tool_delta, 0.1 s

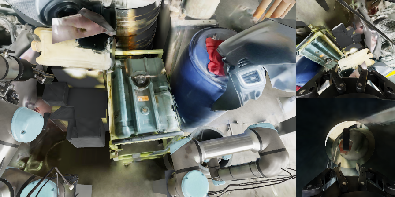R 623 1404 282, -15 95 26, -81 4 -59, 59. L -343 589 403, 9 83 55, -89 -17 42, 74. Camera 1707, 11 88 47, 99 -12 0

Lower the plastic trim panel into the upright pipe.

R487498427500500500499 L500500500500500500501
